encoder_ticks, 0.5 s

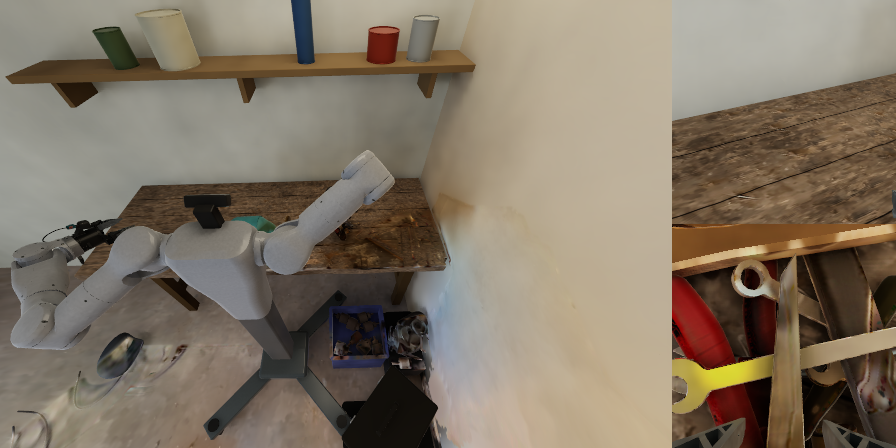R joints -118 41 78 -113 114 24 3, 367 -347 67, 25 9 -96, 34 -94 0, 28. L joints 156 -46 -160 -91 -59 4 -72, 248 505 215, 84 -47 -26, -48 -88 3, 83. Camera -399 -332 942, 65 0 -76, -1 -100 -2
708,2513,2935,767,3347,2321,2084,28,3820,1520,225,1016,1374,2091,1227,83

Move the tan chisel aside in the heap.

681,2504,2945,775,3344,2313,2078,27,3820,1520,225,1016,1374,2091,1227,83
